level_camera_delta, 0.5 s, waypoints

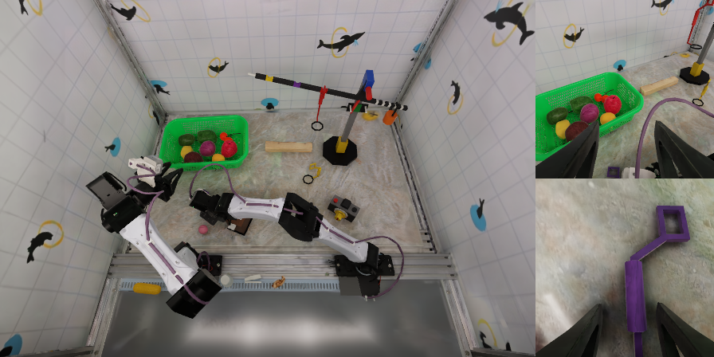R -263 929 394, -40 83 38, 57 -9 82, 41. L -302 619 395, 47 25 84, 87 2 -49, 42. Camera 945, -3 87 50, 100 4 0

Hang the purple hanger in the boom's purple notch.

R492499506501499504499 L501500499499500499501
